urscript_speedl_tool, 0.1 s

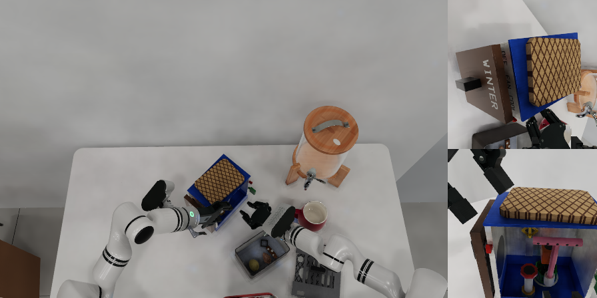R 65 1206 376, -61 58 54, 65 -2 76, 29. L -12 1081 327, 57 76 31, 61 -64 47, 44. Camera 1328, -1 90 44, 100 1 0

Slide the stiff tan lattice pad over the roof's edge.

speedl(in_tool([-0.109, -0.014, -0.103, 0.05, -0.98, -0.34]), a=5) # right
rq_move(134) # right
speedl(in_tool([0.124, 0.129, 0.063, 0.15, 0.21, 1.70]), a=5) # left
rq_move(73) # left
